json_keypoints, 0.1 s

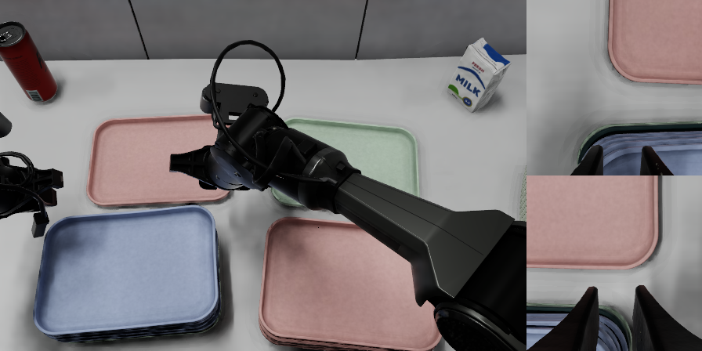R 368 54 122, 38 25 -89, 6 -97 -25, 18. L 329 289 125, 30 -22 -93, 8 -96 25, 18. Camera 16 -11 724, 50 1 -87, -1 -100 -1
{"right": {"points": [322.0, 23.7, 228.8, 366.8, 72.4, 126.8, 369.1, 35.3, 117.3]}, "left": {"points": [292.4, 315.3, 236.4, 330.1, 271.1, 129.7, 327.0, 307.4, 120.2]}}

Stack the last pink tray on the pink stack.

{"right": {"points": [353.1, 23.0, 221.4, 397.5, 73.4, 119.6, 400.1, 31.2, 109.1]}, "left": {"points": [338.0, 312.9, 226.5, 368.9, 264.3, 118.9, 365.7, 307.1, 107.8]}}
